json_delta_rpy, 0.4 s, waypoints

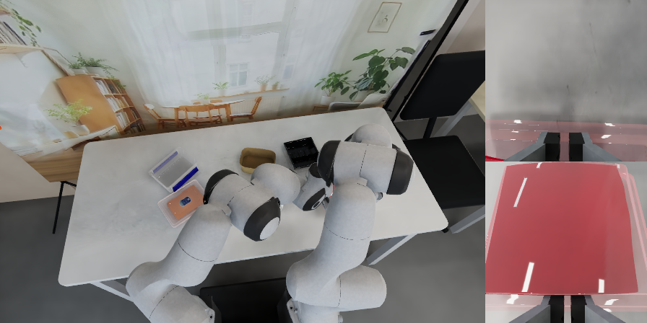R 418 -501 45, -3 24 -97, 98 20 2, 5. L 389 -354 36, 3 -25 -97, 98 21 -2, 7. Camera -131 20 1182, 55 -4 -83, -10 -99 -2

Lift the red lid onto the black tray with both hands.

{"right": {"position": {"x": -6.3, "y": 11.4, "z": 16.3}, "rotation": {"roll": 1.7, "pitch": 1.2, "yaw": 0.4}, "grip": 0.10}, "left": {"position": {"x": -2.2, "y": -5.3, "z": 24.7}, "rotation": {"roll": -0.7, "pitch": -0.8, "yaw": 0.0}}}
